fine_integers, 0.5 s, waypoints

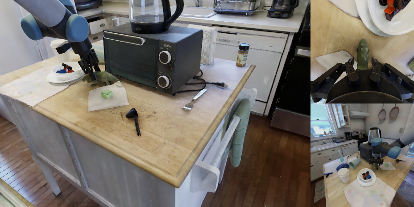R 556 85 46, 13 -23 -97, 87 49 0, 58. Camera 10 -547 411, 71 44 -55, 51 -86 -4
55590,8499,4620,14701,25088,-1951,5828

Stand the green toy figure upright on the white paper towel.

55659,8335,4032,14679,25102,-1919,5843
